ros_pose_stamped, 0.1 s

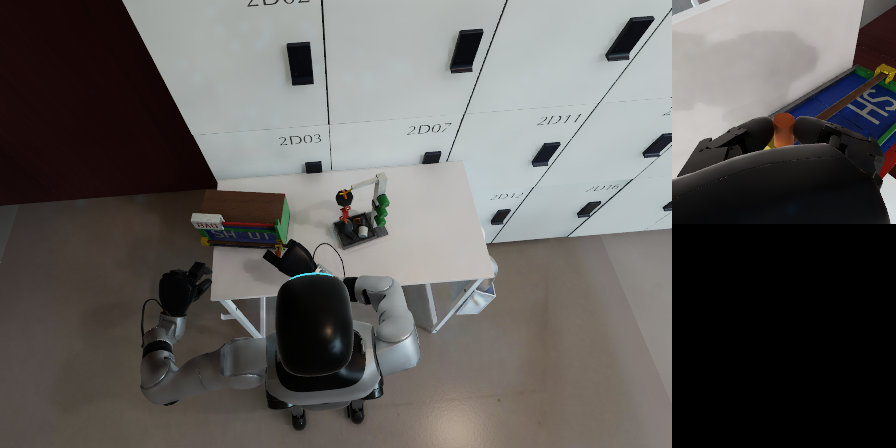R 307 118 66, 47 53 -70, 11 76 65, 15, tips -14 74 125, -14 98 123, -50 44 58. L 246 287 127, 63 -46 -62, 54 -31 78, 16, tips 8 71 122, 9 94 127, 46 41 54. Camera -126 -34 1085, 46 -1 -89, -7 -100 -2
right_pose: {position: {x: 0.3067, y: 0.1185, z: 0.0664}, orientation: {x: 0.137, y: 0.913, z: 0.322, w: 0.211}}
right_gripper: {position: 0.0150}
right_thumb: {thumb_x: -0.0140, thumb_y: 0.0742, thumb_z: 0.1251}
right_index: {index_x: -0.0142, index_y: 0.0977, index_z: 0.1230}
right_middle: {middle_x: -0.0502, middle_y: 0.0441, middle_z: 0.0584}
left_pose: {position: {x: 0.2463, y: 0.2875, z: 0.1275}, orientation: {x: 0.788, y: 0.434, z: 0.184, w: 0.395}}
left_gripper: {position: 0.0163}
left_thumb: {thumb_x: 0.0076, thumb_y: 0.0712, thumb_z: 0.1219}
left_index: {index_x: 0.0092, index_y: 0.0940, index_z: 0.1273}
left_middle: {middle_x: 0.0460, middle_y: 0.0406, middle_z: 0.0543}

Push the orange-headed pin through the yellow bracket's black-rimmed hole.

right_pose: {position: {x: 0.3141, y: 0.1164, z: 0.0664}, orientation: {x: 0.139, y: 0.912, z: 0.321, w: 0.211}}
right_gripper: {position: 0.0000}
right_index: {index_x: -0.0143, index_y: 0.0979, index_z: 0.1231}
left_pose: {position: {x: 0.2464, y: 0.2874, z: 0.1276}, orientation: {x: 0.788, y: 0.435, z: 0.184, w: 0.395}}
left_gripper: {position: 0.0221}
left_thumb: {thumb_x: 0.0075, thumb_y: 0.0717, thumb_z: 0.1217}
left_index: {index_x: 0.0091, index_y: 0.0936, index_z: 0.1271}
